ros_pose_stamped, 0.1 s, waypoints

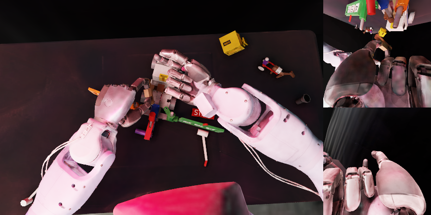R 492 -5 325, 47 76 45, -12 -46 88, 25, tips -51 -71 198, -47 -104 198, -28 -75 101, -8 -76 93, 11 -84 84. L 443 39 188, 34 -61 -72, 92 7 38, 20, tips -46 80 194, -45 109 193, -28 79 97, -7 80 91, 12 87 82. Camera 240 24 946, 20 -2 -98, -11 -99 0
right_pose: {position: {x: 0.4921, y: -0.0046, z: 0.3246}, orientation: {x: 0.180, y: 0.492, z: 0.834, w: 0.175}}
right_gripper: {position: 0.0253}
right_thumb: {thumb_x: -0.0513, thumb_y: -0.0712, thumb_z: 0.1985}
right_index: {index_x: -0.0469, index_y: -0.1042, index_z: 0.1983}
right_middle: {middle_x: -0.0282, middle_y: -0.0746, middle_z: 0.1009}
right_ring: {ring_x: -0.0083, ring_y: -0.0757, ring_z: 0.0926}
right_little: {little_x: 0.0113, little_y: -0.0839, little_z: 0.0837}
left_pose: {position: {x: 0.4428, y: 0.0394, z: 0.1880}, orientation: {x: 0.677, y: 0.634, z: -0.091, w: 0.363}}
left_gripper: {position: 0.0203}
left_thumb: {thumb_x: -0.0464, thumb_y: 0.0804, thumb_z: 0.1938}
left_index: {index_x: -0.0450, index_y: 0.1094, index_z: 0.1927}
left_middle: {middle_x: -0.0276, middle_y: 0.0788, middle_z: 0.0966}
left_ring: {ring_x: -0.0069, ring_y: 0.0802, ring_z: 0.0907}
left_little: {little_x: 0.0124, little_y: 0.0867, little_z: 0.0822}

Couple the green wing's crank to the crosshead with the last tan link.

right_pose: {position: {x: 0.4870, y: -0.0080, z: 0.3268}, orientation: {x: 0.182, y: 0.496, z: 0.832, w: 0.170}}
right_gripper: {position: 0.0279}
right_thumb: {thumb_x: -0.0509, thumb_y: -0.0721, thumb_z: 0.1982}
right_index: {index_x: -0.0467, index_y: -0.1036, index_z: 0.1981}
left_pose: {position: {x: 0.4434, y: 0.0258, z: 0.1749}, orientation: {x: 0.713, y: 0.633, z: -0.076, w: 0.291}}
left_gripper: {position: 0.0000}
left_middle: {middle_x: -0.0278, middle_y: 0.0789, middle_z: 0.0964}
left_ring: {ring_x: -0.0069, ring_y: 0.0801, ring_z: 0.0908}
